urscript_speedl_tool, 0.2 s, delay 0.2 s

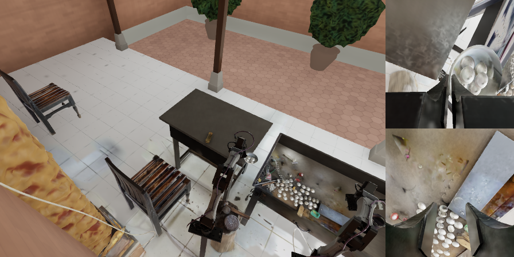R 954 1229 532, 45 87 21, -13 30 -95, 41. L 383 1260 917, 44 70 57, 89 -44 -15, 4. Camera 1379, 0 72 69, 100 0 0

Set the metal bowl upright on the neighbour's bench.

speedl(in_tool([0.067, 0.033, 0.046, -0.15, 0.11, 0.06]), a=5) # right
rq_move(133) # right
speedl(in_tool([0.032, -0.065, 0.013, 0.05, 0.00, -0.03]), a=5) # left
rq_move(255) # left
